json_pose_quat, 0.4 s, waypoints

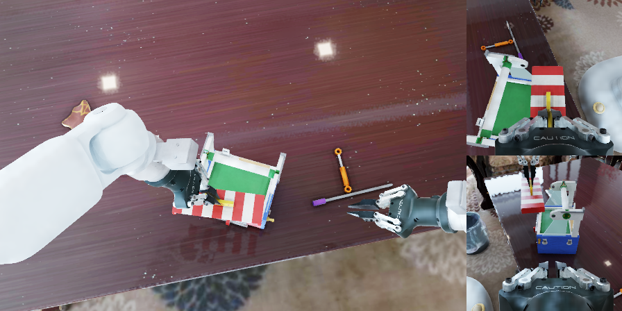R 399 -234 178, 33 69 -64, 90 -44 0, 12. L 462 16 185, -17 -47 -87, -95 32 1, 6. Camera 183 38 1148, 35 -7 -93, -19 -98 0
{"right": {"position": [0.399, -0.234, 0.178], "rotation": [0.224, -0.768, -0.482, -0.357], "gripper": 0.012}, "left": {"position": [0.462, 0.016, 0.185], "rotation": [0.211, 0.566, -0.783, 0.146], "gripper": 0.006}}

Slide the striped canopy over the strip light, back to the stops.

{"right": {"rotation": [0.224, -0.768, -0.481, -0.357], "gripper": 0.013}, "left": {"position": [0.465, 0.003, 0.186], "rotation": [0.216, 0.530, -0.808, 0.142], "gripper": 0.000}}
